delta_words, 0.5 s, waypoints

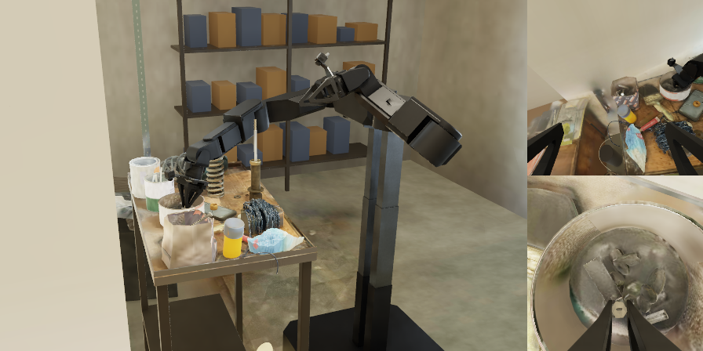R -254 706 1654, -23 93 -30, -65 8 75, 14. L 125 331 1521, -88 37 -31, -20 30 93, 99. Camera 767, 0 34 94, 100 0 0

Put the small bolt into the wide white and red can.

R up 16 tipaway 0 open 11 L right 0 tipaway 0
